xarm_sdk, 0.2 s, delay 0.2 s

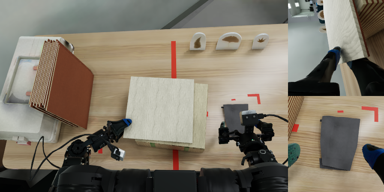R 246 -226 63, 75 6 -66, 9 -100 1, 94. L 247 150 82, 57 -79 -25, -13 21 -97, 8. Camera 1 5 928, 37 10 -92, 2 -99 -11
right.set_servo_cartesian([245.9, -225.5, 62.9, 178.8, -48.4, 6.0])
right.set_gripper_position(840)
left.set_servo_cartesian([247.5, 149.7, 82.5, -104.4, 0.9, -144.4])
left.set_gripper_position(74)

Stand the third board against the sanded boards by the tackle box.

right.set_servo_cartesian([244.3, -240.4, 43.0, 177.6, -48.1, 6.1])
right.set_gripper_position(850)
left.set_servo_cartesian([246.8, 149.5, 120.5, -94.0, -0.7, -143.5])
left.set_gripper_position(0)
